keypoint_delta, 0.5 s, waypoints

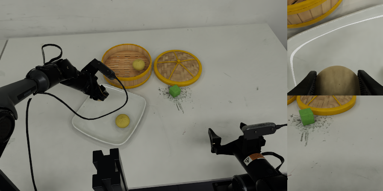R 261 601 308, -17 41 90, 98 0 18, 100. L -154 625 477, 36 87 34, 71 -2 -71, 39. Camera 721, 0 81 59, 100 0 0

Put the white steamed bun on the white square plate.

L487535459480499518539497466
